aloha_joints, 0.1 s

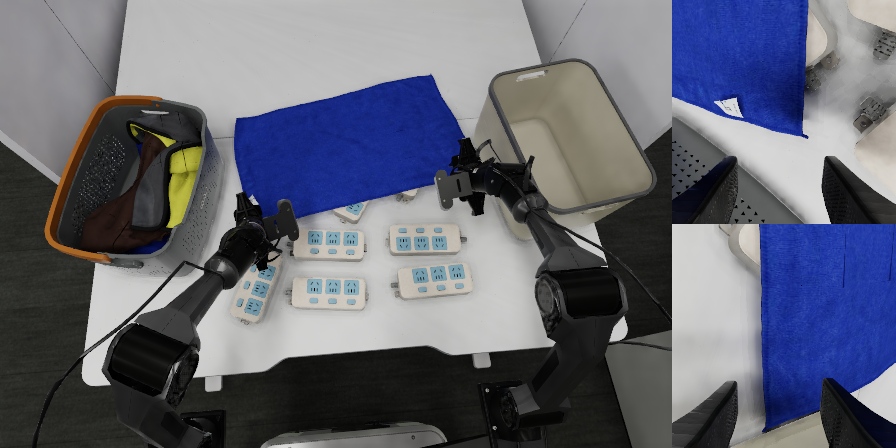R joints 1 114 -79 8 31 -103, 486 -278 109, 49 10 -86, 85 14 50, 48. L joints -25 106 -66 34 34 25, 410 183 104, 49 11 -86, -85 -17 -51, 48. Camera 39 21 1004, 37 -2 -93, -9 -100 -2
[-0.444, 1.857, -1.144, 0.599, 0.600, 0.434, 0.48, 0.009, 1.981, -1.376, 0.145, 0.536, -1.805, 0.48]

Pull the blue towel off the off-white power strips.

[-0.447, 1.861, -1.149, 0.598, 0.599, 0.433, 0.47, 0.010, 2.018, -1.408, 0.153, 0.534, -1.830, 0.47]
